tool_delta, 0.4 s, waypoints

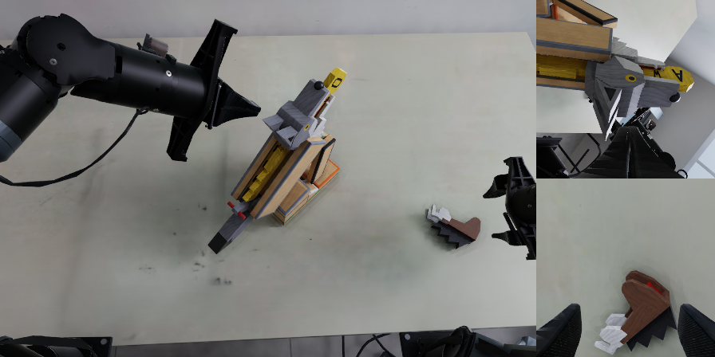R 419 632 241, -4 98 18, 6 19 -98, 64. L -18 398 294, 75 62 24, 40 -71 59, 0. Camera 717, 2 90 44, 100 -2 0

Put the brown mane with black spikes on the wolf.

R473513499488480542502 L500500500
